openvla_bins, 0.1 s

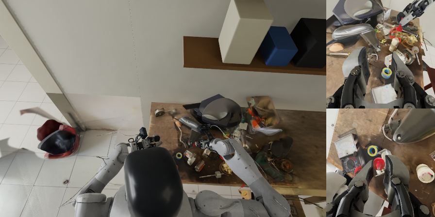R 214 220 1186, -49 7 87, 86 -10 50, 15. L -19 202 1179, 95 -27 17, 30 63 -72, 35. Camera 1294, 3 -56 -83

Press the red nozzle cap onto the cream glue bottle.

138 132 129 130 138 128 0 128 127 129 128 127 127 74
